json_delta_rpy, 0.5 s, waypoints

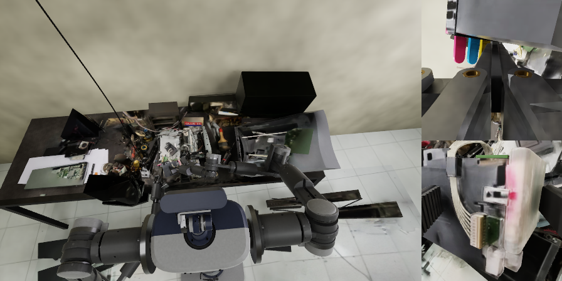R 460 143 160, 51 57 -64, 53 -80 -28, 75. L 444 232 146, 99 -4 -12, -13 -29 -95, 0. Camera -122 -37 1300, 54 -3 -84, -9 -100 -3

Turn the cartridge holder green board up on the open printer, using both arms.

{"right": {"position": {"x": -9.3, "y": 1.6, "z": -3.9}, "rotation": {"roll": 2.6, "pitch": -18.4, "yaw": 10.4}, "grip": 0.99}, "left": {"position": {"x": -20.0, "y": -2.3, "z": -4.7}, "rotation": {"roll": -0.1, "pitch": -2.0, "yaw": 3.6}}}
